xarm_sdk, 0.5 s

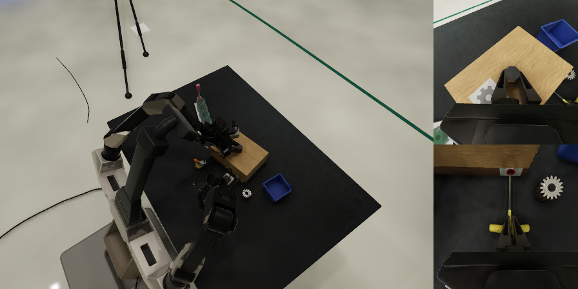R 301 -155 21, 60 14 -79, 22 -98 0, 7. L 461 -41 107, 70 -45 -56, -54 -84 0, 26. Camera 47 -473 1038, 30 46 -84, 83 -56 -1
right.set_servo_cartesian([301.4, -155.5, 21.0, -179.9, -38.1, 12.8])
right.set_gripper_position(56)
left.set_servo_cartesian([461.3, -40.6, 107.1, -179.6, -55.7, -33.2])
left.set_gripper_position(218)

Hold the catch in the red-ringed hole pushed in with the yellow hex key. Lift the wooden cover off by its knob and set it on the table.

right.set_servo_cartesian([313.9, -153.9, 21.7, -179.9, -38.1, 12.7])
right.set_gripper_position(0)
left.set_servo_cartesian([461.4, -40.7, 107.2, -179.5, -55.7, -33.2])
left.set_gripper_position(0)
